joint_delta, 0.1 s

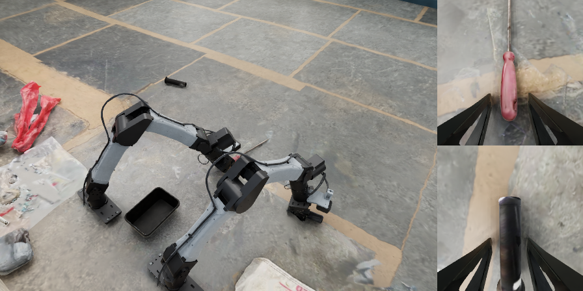R joints -15 137 111 -54 17 56, 472 -386 17, 9 -32 -94, -95 -30 0, 55. L joints -31 125 86 -22 -12 -21, 458 -23 16, 51 -6 -86, -12 -99 0, 59. Camera -164 -534 937, 53 47 -71, 67 -75 0

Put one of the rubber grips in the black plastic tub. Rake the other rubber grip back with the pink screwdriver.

R501499504498501500501 L500500500500500500499
